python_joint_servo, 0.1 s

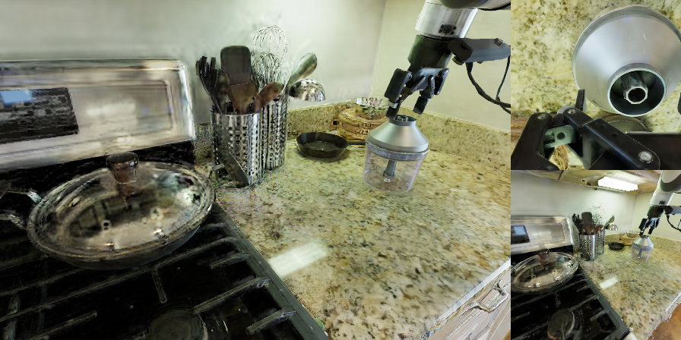R joints -7 10 0 -122 2 142 -9, 606 -75 170, 16 0 -99, 0 100 0, 88. Camera 215 506 345, 79 -41 -46, -46 -89 1
arm.servo_j([-0.130, 0.180, 0.002, -2.124, 0.037, 2.480, -0.162])
arm.gripper.move(0.088)

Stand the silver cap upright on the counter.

arm.servo_j([-0.124, 0.189, 0.005, -2.135, 0.037, 2.505, -0.154])
